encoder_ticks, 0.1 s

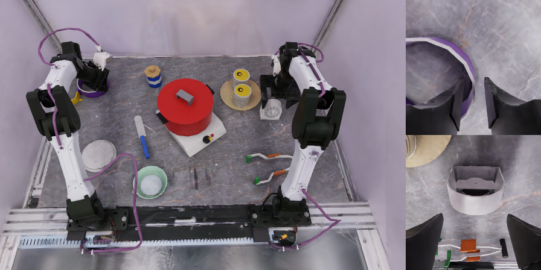R joints -5 120 101 -62 0 -2, 408 -338 96, 16 1 -99, -4 -100 -2, 87. L joints 12 141 122 -46 24 44, 553 373 39, 45 -34 -83, -61 -79 -1, 29. Camera -150 -31 903, 47 -2 -88, -2 -100 1
1990,3410,3193,1338,2043,2030,87,2188,3655,3435,1525,2320,2546,29

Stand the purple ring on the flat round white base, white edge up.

1990,3410,3193,1338,2043,2030,87,2188,3649,3433,1524,2320,2547,26
